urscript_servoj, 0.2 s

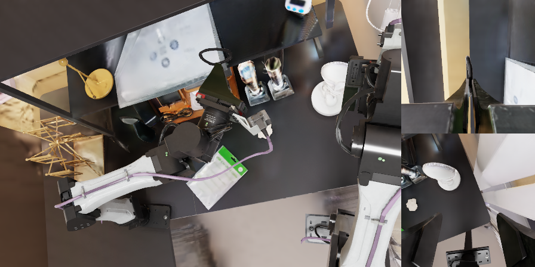R joints -10 77 115 -81 -1 -1, 270 -351 391, 72 -10 -68, -14 -99 0, 76. L joints -64 92 80 12 -43 91, 326 -38 400, 93 -36 0, 0 1 -100, 4. Camera 20 -239 1083, 22 32 -92, 7 -95 -31
servoj([-0.1671, 1.3523, 2.0158, -1.4151, -0.0233, -0.0126]) # right
rq_move(33) # right
servoj([-1.1183, 1.6032, 1.3989, 0.2073, -0.7526, 1.5827]) # left
rq_move(242) # left

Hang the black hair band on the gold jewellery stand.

rq_move(31) # right
servoj([-1.0261, 1.3497, 1.2501, 0.0538, -0.7477, 1.5455]) # left
rq_move(255) # left
